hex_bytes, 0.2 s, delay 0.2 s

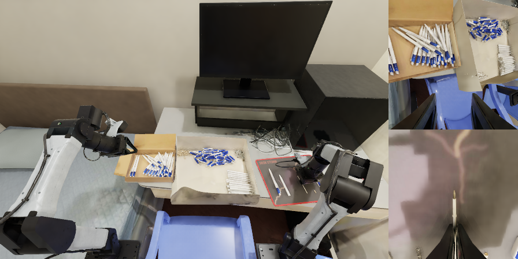R 501 778 386, 0 100 -1, 100 0 8, 6. L -268 522 398, 46 82 33, 89 -43 -18, 39. Camera 791, -2 72 70, 100 3 0

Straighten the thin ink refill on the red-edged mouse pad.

83081D6C276F8D37EED07800800800800800800988
